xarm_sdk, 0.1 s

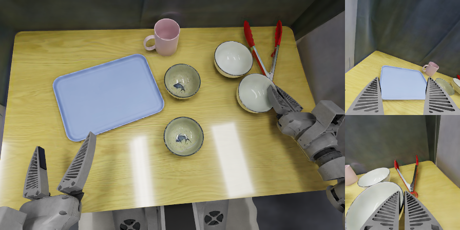R 510 -317 55, 89 11 -44, 1 -97 -22, 10. L 355 255 179, 93 -1 -37, 12 -94 32, 119. Camera 273 63 640, 28 -9 -96, -8 -99 7
right.set_servo_cartesian([510.2, -317.3, 54.7, -152.9, -60.6, -23.7])
right.set_gripper_position(72)
left.set_servo_cartesian([354.5, 255.1, 179.4, 139.1, -60.6, 44.3])
left.set_gripper_position(846)

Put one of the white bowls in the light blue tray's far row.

right.set_servo_cartesian([510.1, -318.4, 56.1, -153.8, -60.9, -23.0])
right.set_gripper_position(0)
left.set_gripper_position(844)
